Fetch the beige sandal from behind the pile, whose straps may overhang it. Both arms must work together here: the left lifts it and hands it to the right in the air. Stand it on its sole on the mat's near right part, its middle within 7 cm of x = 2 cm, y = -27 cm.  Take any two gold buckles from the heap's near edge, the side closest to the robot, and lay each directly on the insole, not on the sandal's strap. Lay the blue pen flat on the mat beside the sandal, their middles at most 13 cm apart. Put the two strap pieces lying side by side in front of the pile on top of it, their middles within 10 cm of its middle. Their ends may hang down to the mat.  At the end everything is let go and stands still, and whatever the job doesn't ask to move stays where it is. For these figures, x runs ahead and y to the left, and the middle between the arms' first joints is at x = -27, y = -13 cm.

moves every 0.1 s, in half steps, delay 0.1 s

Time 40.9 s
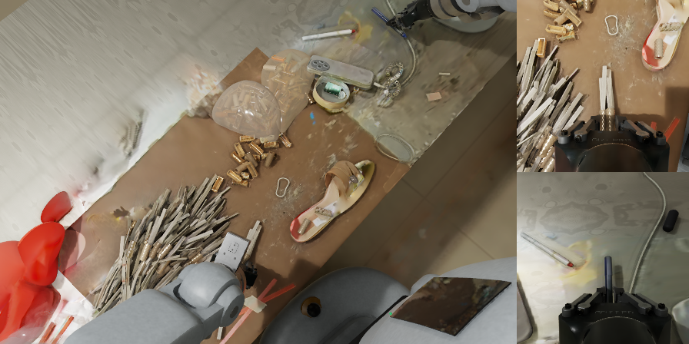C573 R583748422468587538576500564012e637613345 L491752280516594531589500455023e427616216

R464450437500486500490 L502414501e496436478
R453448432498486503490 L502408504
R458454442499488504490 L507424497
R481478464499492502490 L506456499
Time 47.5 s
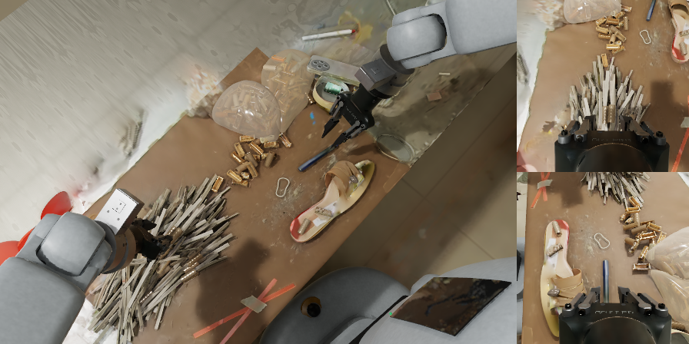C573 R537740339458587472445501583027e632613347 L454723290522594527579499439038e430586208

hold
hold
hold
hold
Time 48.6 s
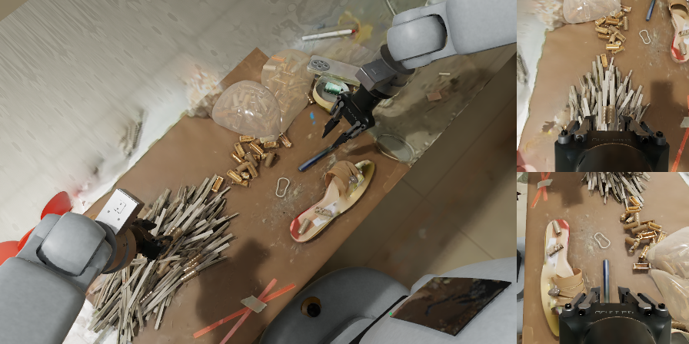C573 R537740339459587472445501583027e632613347 L454723290522594527579499439038e430586208

done
